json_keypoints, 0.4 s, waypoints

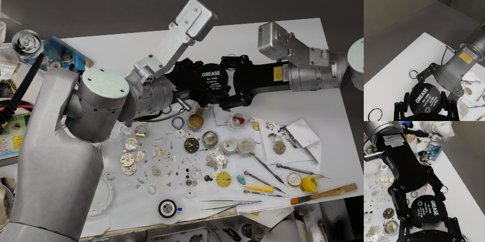R 532 -134 72, 37 74 -56, 90 -45 0, 57. L 540 -118 92, 13 -80 -58, -92 -32 24, 64. Camera 351 90 702, 21 -21 -96, -37 -92 12
{"right": {"points": [487.4, -222.8, 138.8, 497.6, -116.4, 72.1, 566.4, -150.7, 72.2]}, "left": {"points": [523.9, -21.4, 161.7, 500.9, -131.2, 101.6, 578.4, -104.0, 81.7]}}

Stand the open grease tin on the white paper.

{"right": {"points": [486.2, -223.6, 135.0, 514.6, -126.3, 68.3, 547.3, -142.7, 68.3]}, "left": {"points": [525.0, -19.0, 168.7, 520.6, -122.2, 103.8, 560.4, -108.3, 93.6]}}
